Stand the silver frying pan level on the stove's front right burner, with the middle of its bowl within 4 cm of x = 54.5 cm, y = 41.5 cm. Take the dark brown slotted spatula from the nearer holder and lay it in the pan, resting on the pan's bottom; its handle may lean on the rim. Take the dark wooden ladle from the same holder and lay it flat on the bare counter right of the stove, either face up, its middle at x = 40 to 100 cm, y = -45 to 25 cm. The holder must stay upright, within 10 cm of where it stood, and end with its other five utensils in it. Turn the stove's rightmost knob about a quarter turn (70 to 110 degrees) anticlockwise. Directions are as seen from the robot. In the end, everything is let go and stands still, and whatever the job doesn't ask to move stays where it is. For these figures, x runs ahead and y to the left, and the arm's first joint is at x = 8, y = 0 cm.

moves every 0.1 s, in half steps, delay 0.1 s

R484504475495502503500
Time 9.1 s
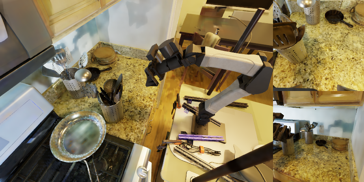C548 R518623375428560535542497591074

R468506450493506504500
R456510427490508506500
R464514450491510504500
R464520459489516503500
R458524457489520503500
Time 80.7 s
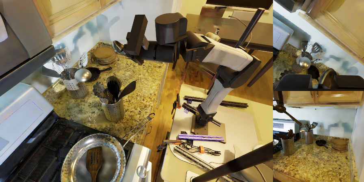C548 R487569360412507546533439572007

R541536570523494475493
R535528560520496481493
R534528555518496480493
R531534552519492478493
R537546562520492474493
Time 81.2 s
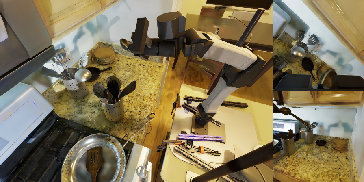C548 R493574372412512546525430567007

R531540552516494480493
R528544547516494480493
R526548542514490479493
R529558552515490477493
R525542544513492483493
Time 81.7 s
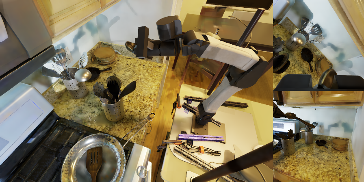C548 R499583383414522546514423563007

R521546537513492483493
R518550534511490482493
R522562541512490480493
R518544538510492486493
R516546533510492488493
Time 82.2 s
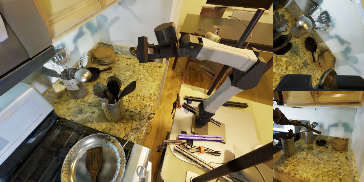C548 R503595393417533545502421561007

R512546530511488489493
R515562537510490486493
R510544532511492491493
R507542533510490493493
R505542535512490493493
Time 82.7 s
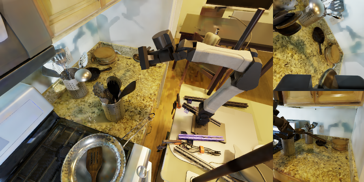C548 R508607399421543543490421561007

R509558544511490489493
R505546535511492491493
R501548534511490491493
R496558536511490489493
R500580546509490484493
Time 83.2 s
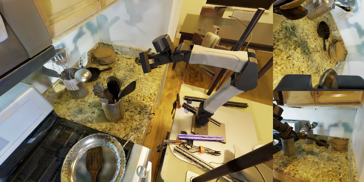C548 R511616405423548541482421559007

R500570537508492486493
R497574532508492486493
R494572529509492490493
R495584534510492488493
R498570531508494492493
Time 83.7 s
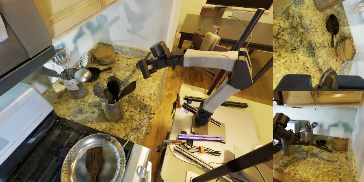C548 R512629411427556539472424558007

R497572526508494492493
R492572523510494494493
R489584524512494495493
R492570521509494496493
R495570519509496496493
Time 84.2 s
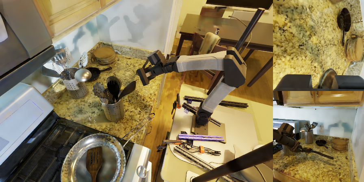C548 R513645413431562537465426557007

R490566522511496499493
R488576522511496499493
R493570517509496498493
R496562515511498499493
R495546517512498503493
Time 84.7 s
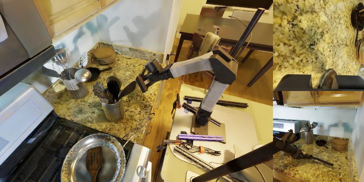C548 R513659414434566536460428557007

R493542517512498503493
R496542515510498503493
R498532514510498501493
R501526513510500503493
R501522511510500503493
